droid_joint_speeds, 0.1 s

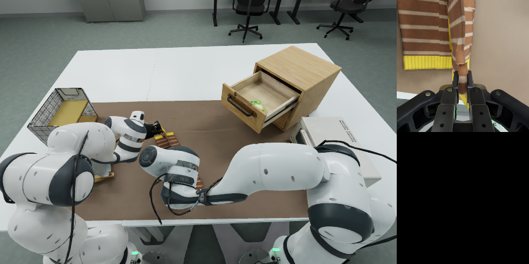R joints 38 7 29 -113 -19 105 52, 260 64 150, 20 -30 -93, 37 -86 35, 12. L joints 10 5 -28 -134 -73 162 25, 594 234 100, 48 -47 -74, 29 -71 64, 12. Camera -123 12 956, 64 0 -77, -2 -100 -2

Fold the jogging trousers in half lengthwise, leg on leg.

[0.17, 0.36, -0.02, 0.16, -0.18, 0.06, 0.26, 1.00, 0.12, 0.07, 0.06, -0.10, -0.37, -0.10, 0.55, 1.00]
